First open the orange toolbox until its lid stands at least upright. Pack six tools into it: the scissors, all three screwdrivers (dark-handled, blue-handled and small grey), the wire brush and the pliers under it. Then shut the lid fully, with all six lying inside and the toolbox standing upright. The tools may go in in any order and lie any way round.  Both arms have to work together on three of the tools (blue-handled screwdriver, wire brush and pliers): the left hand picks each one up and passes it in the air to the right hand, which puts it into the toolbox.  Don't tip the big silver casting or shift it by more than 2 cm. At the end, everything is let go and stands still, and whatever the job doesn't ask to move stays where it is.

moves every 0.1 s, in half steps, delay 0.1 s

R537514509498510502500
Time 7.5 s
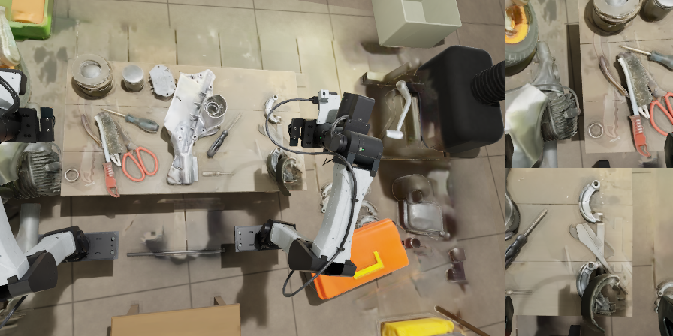C571 R585687321496589545600502506098 L424685313497589545600502503098

R577530517494518501500
R621548519491528505500
R639554519493528505500
R646556501495528508500
R644556489497524508500
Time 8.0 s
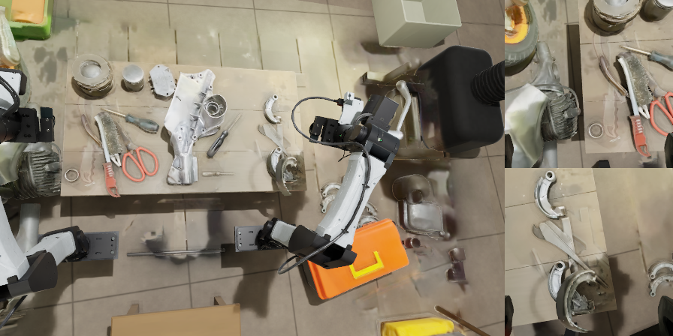C571 R610696323503592539598504482098 L424685313497589545600502503098

R641556473499524508500
R638556462501522508500
R631558448503522510500
R628558437505522509500
R619558424507522509500
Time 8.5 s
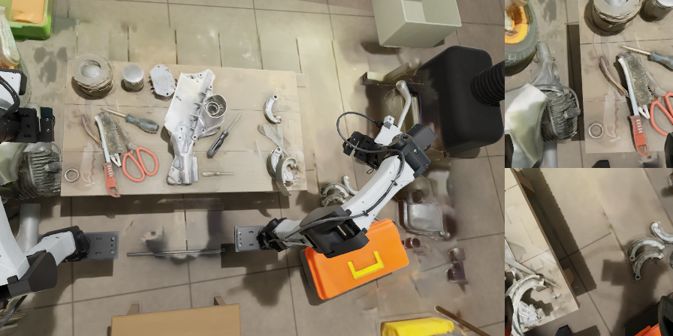C571 R640709311507593535590509458098 L424685313497589545600502503098

R612558416507522509500
R603558403507522509500
R596560396509522507500
R587560387512522505500
R577560382512522505500
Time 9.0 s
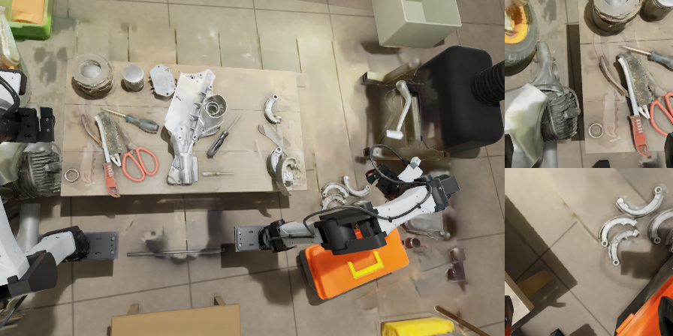C571 R663722288509593535577516438098 L424685313497589545600502503098

R564558375514522503500
R556560371514522503500
R542560365514522501500
R534560365514524499500
R521560361514524499500
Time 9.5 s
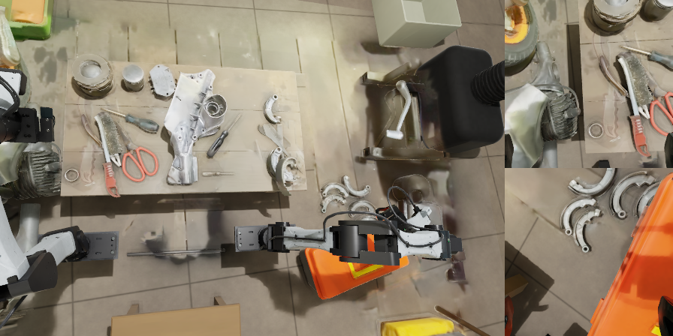C571 R673734261513592537561521424098 L424685313497589545600502503098

R511560360516524497500
R497560359516524495500
R487560360517524493500
R474558363515524491500
R466560364515526491500
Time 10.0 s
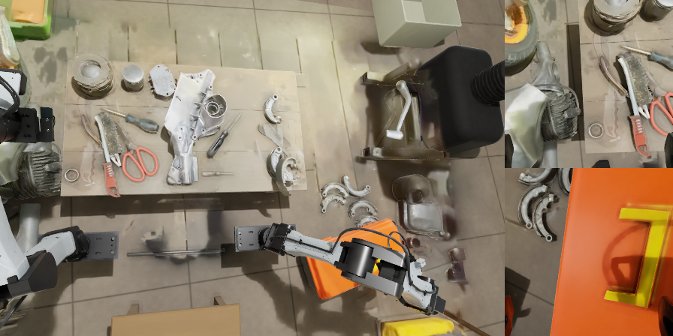C571 R672748225522589539538529412098 L424685313497589545600502503098

R460554384513522491500
R461548400513520489500
R479528446509508489500
R496512480507500491500
R508500501505496490500
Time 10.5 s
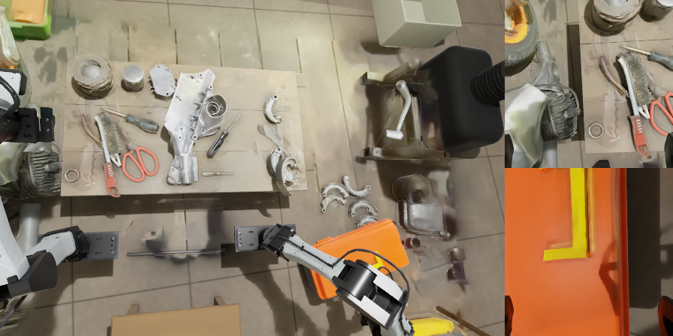C571 R663757205530587539524533409098 L424685313497589545600502503098

R511500507505496492500
R510500505503496492500
R510500505503496492500
R508502505503498494500
R504502504
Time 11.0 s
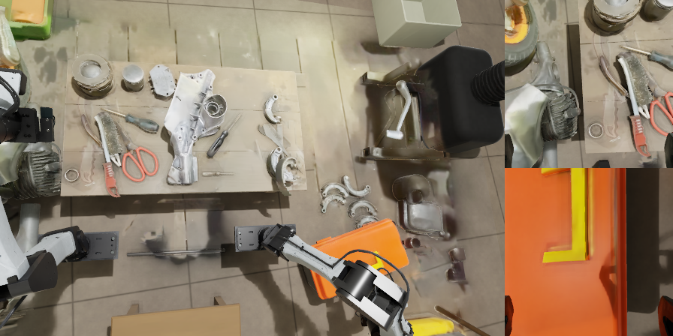C571 R664756206532586540527533409098 L424685313497589545600502503098

R502502504
hold
hold
hold
R494528495515498507500
R491554493531498513500
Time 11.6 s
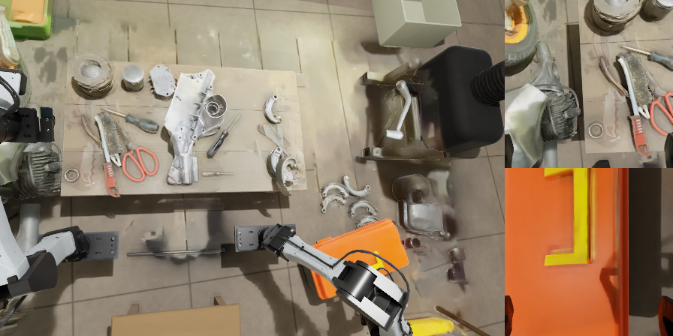C571 R664757207532585543527535410098 L424685313497589545600502503098

R489580485547498516500
R491584471553498515500
R497578466551500511500
R501576468548498506500
R501552486532498499500
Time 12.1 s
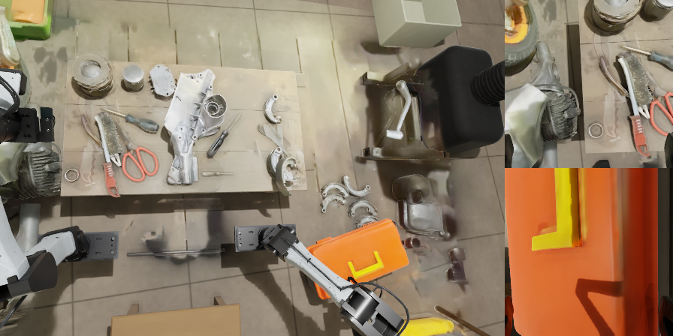C571 R659776207516567572517570431098 L424685313497589545600502503098

R502534502517498491500
R499506512505500490500
R501494516501500492500
R497476514
R500450504
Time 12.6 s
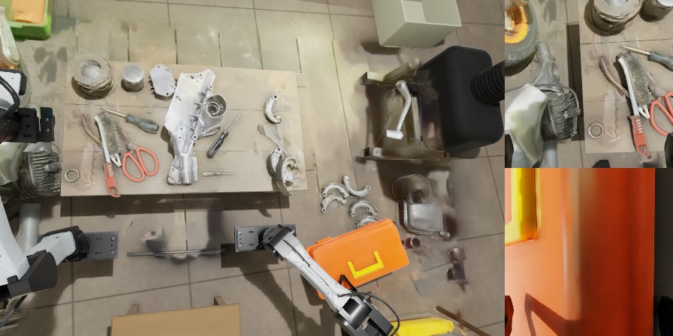C571 R658785209517558580518578440098 L424685313497589545600502503098

R502434502
R502420500
R501402510
R500390518496502498500
R494388544484502495489
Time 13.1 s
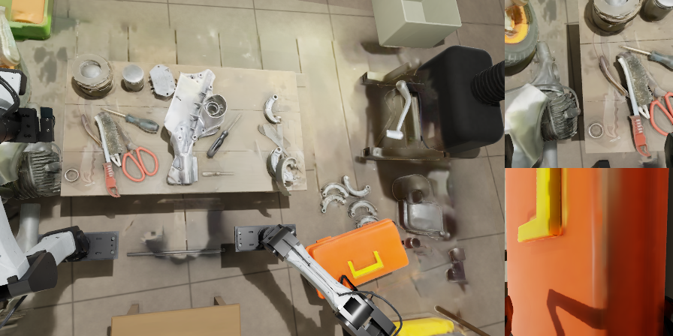C571 R656778209517559579519577439098 L424685313497589545600502503098

R490392565473502491489
R482398591467500493479
R474402610464500497484
R467412618460500496482
R464420609452504494489
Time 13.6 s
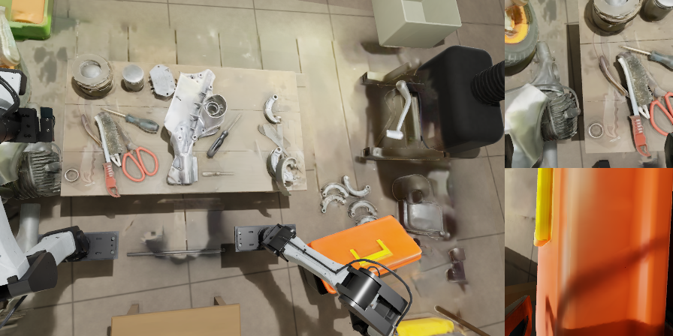C571 R653760226525575561528555421068 L424685313497589545600502503098

R460438607446508493490
R456452604442510493494
R455472600440514493500
R455486592436518492500
R461502575439524490500
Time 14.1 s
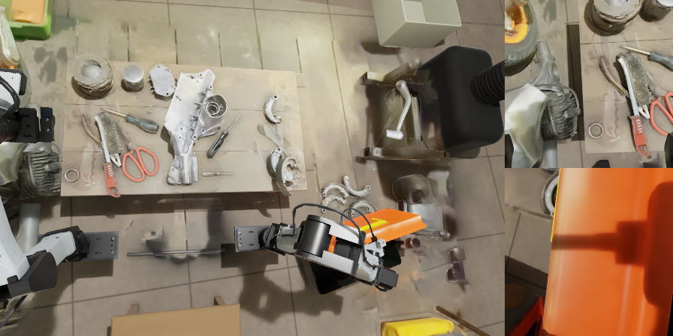C571 R646751250532588535540522411058 L424685313497589545600502503098

R467512555439528486500
R477518536443532485500
R484516523446534479500
R493508513452534478513
R497502508458532476513
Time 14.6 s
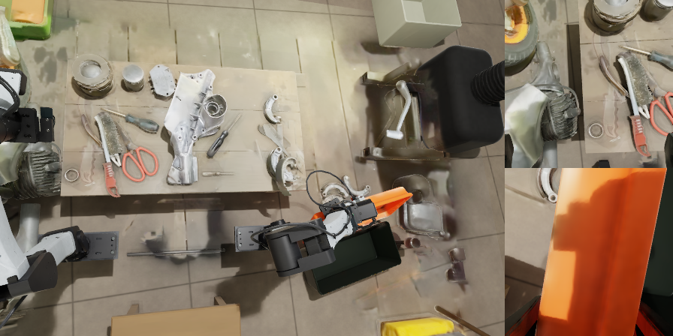C571 R637757271538592504543487411063 L424685313497589545600502503098

R504464500474530480523
R510424503488526481517
R521382512498522482511
R534354529508516477500
R532386523508514477500
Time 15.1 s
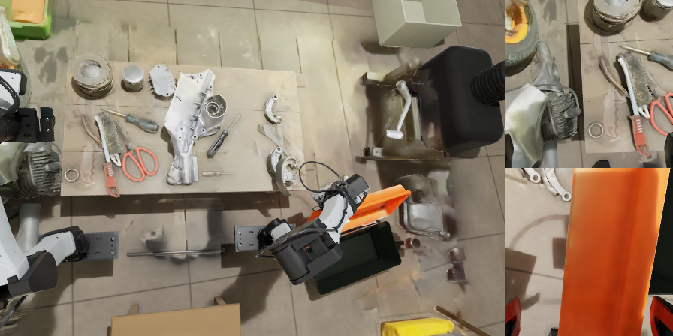C571 R633748274537592489536475410089 L424685313497589545600502503098

R527428510508512479500
R520458500501510484500
R518464496501508486500
R518464498501508484500
R518464498501506484500
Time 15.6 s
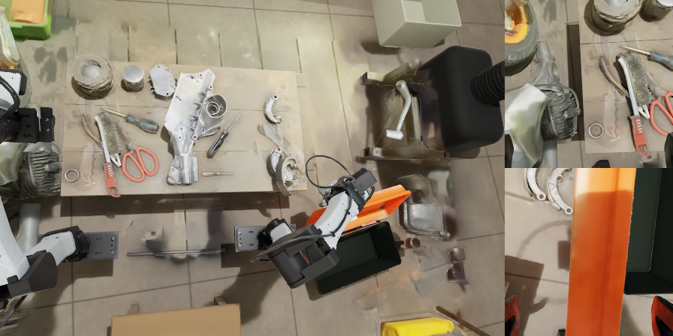C571 R634743275540591491533476409089 L424685313497589545600502503098

R516468497501506486500
R512478499499504492500
R506490499
hold
hold
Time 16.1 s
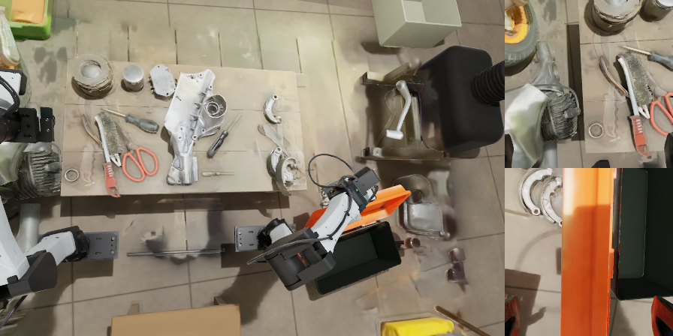C571 R637739275545589490529475408089 L424685313497589545600502503098

hold
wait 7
R484488541504484500500
R469474579506470501500
R447458618512456501500
R430450632516452503500
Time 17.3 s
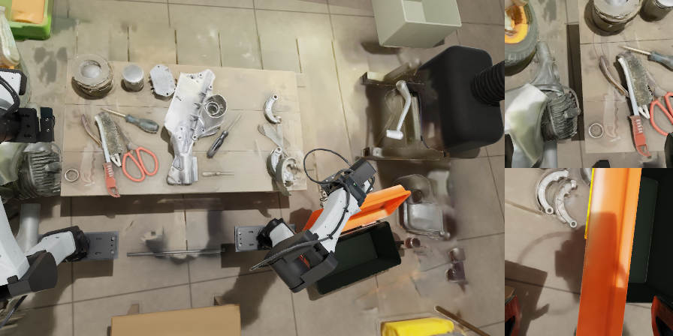C571 R632735286546589498544475414089 L424685313497589545600502503098

R407450634516450505500
R394450629515450507500
R381454616515450509500
R374454607515452511500
R361456592511452513500
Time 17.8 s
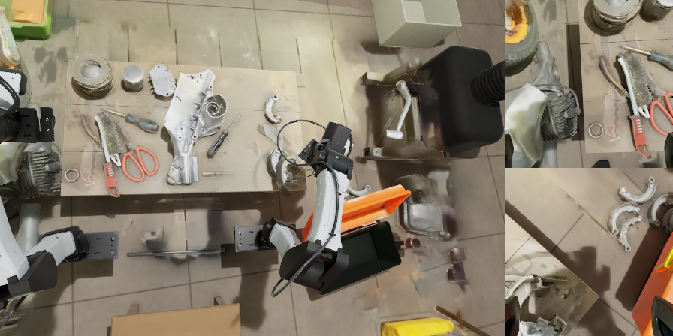C571 R610724313540589523576483437089 L424685313497589545600502503098

R354458585509452515500
R347462570509454515493
R342464562509454515493
R337468547505456514493
R334470539503456516500
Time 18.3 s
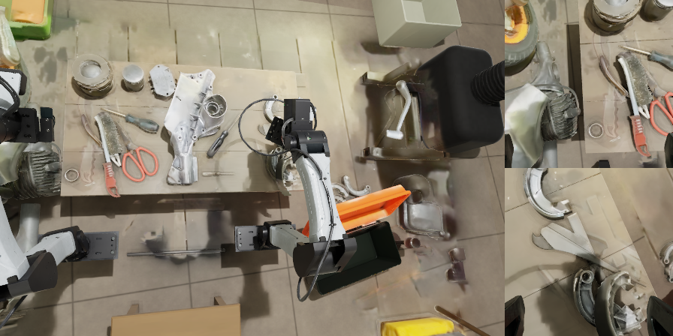C571 R577714328521589540595491469081 L424685313497589545600502503098

R331476527501458516493
R328480517501458516495
R327486504499458514492
R328490496499460514494
R329496484497460514491
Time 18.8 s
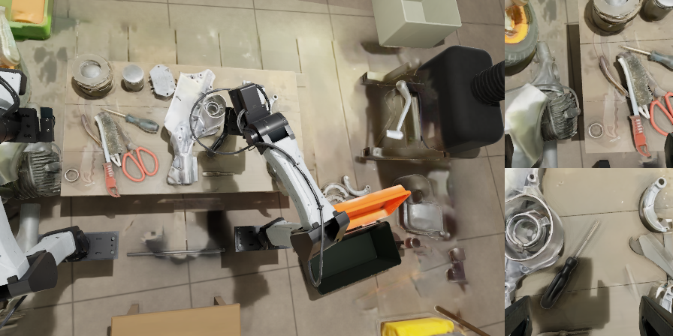C571 R540709332500589545600498502070 L424685313497589545600502503098

R327500476495462514494
R329504464495462512492
R331508457495464512494
R337514441493464511491
R341516433491464509494
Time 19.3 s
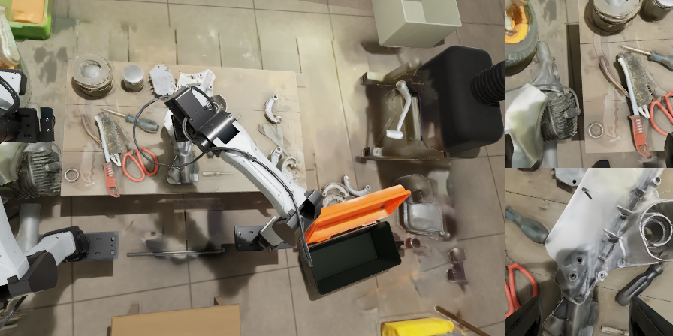C571 R503709325483590541595504531056 L424685313497589545600502503098

R348534422489466507492
R357550417488468503495
R392596430483476490495
R420630449480484482500
R462642472478492476500
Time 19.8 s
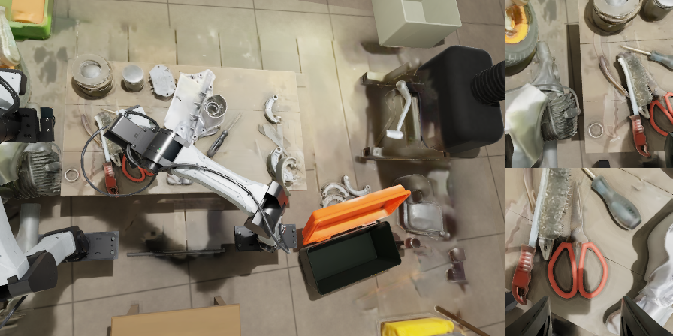C571 R477723309479593529586504551046 L424685313497589545600502503098

R487636487480498476500
R496580496487500489500
R496538498492502497500
R498514498
R498512500
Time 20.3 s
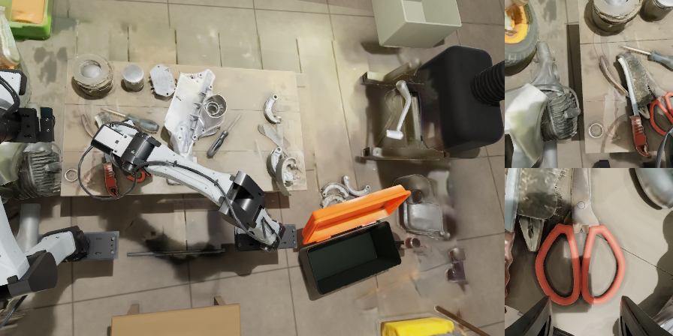C571 R476738308489597522586498552046 L424685313497589545600502503098

R498512500
R498512500
R500512500
R502512500
R504512500
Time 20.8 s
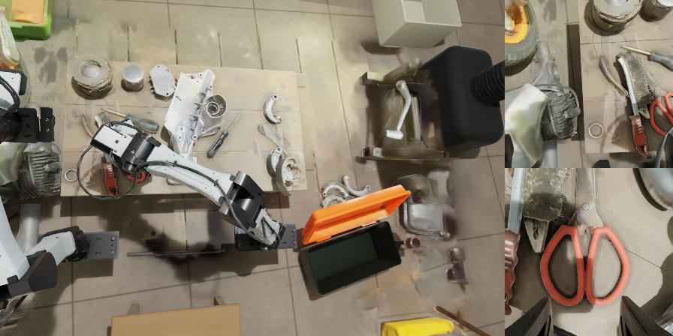C571 R475739307487597521586500552046 L424685313497589545600502503098

R506510501
R506508499
R504506498
R504502498
hold
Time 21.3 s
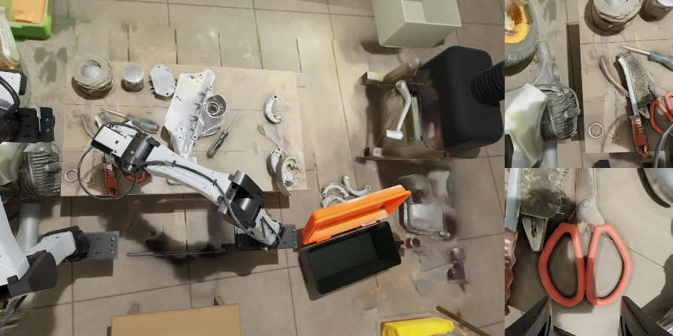C571 R475740307488597520586500552046 L424685313497589545600502503098

hold
R498528500
R496558502
R498584500
R502598498
R506586497
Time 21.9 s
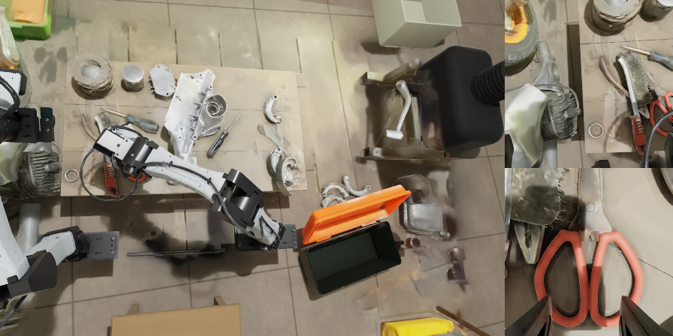C571 R474752308487597520586501552046 L424685313497589545600502503098

R506568497
R504542498
R502528500
R502514500
R500508500
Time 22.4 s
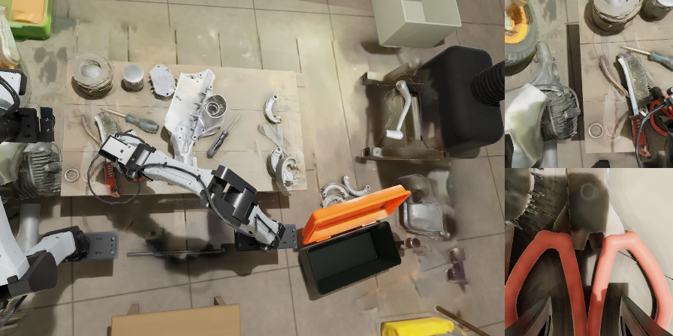C571 R475761307488597520586500551046 L424685313497589545600502503098

R502506500
R502506500
R502506500
R502506500
R502506500
R502506500
R502504500500502498460
R502504500500502498460
R502504500500502498477
